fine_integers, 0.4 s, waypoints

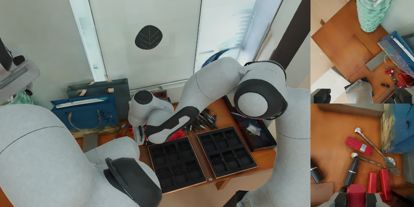R 282 261 118, 10 21 -97, 95 28 16, 20. L 102 562 507, 0 0 -100, 91 -41 0, 78. Camera -259 118 965, 65 5 -76, 8 -100 0
28203,26143,11779,-18252,-24809,-3580,2008,10227,56168,50685,-26377,-17055,4,7800

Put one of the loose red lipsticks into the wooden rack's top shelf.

29982,23728,16700,-14701,-24741,-8080,1561,10226,56169,50690,-26383,-17055,29,7800
